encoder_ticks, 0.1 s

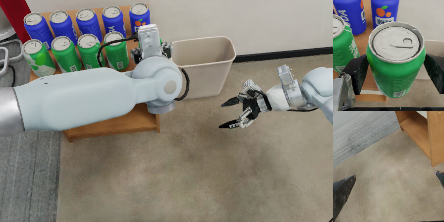R joints 6 24 -58 73 63 -13 -65, 507 -244 385, 13 82 -55, 87 -36 -33, 101. L joints 133 76 -97 -92 -142 -9 -62, 669 -57 563, 83 -5 -56, -1 -100 9, 65. Camera 86 1 1193, 50 -9 -86, -17 -98 0
2120,2327,1393,2875,2770,1902,1305,101,3562,2916,943,1002,428,1951,1337,65

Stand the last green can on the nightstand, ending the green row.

2126,2314,1392,2871,2765,1898,1292,101,3565,2932,959,1042,446,1958,1337,24
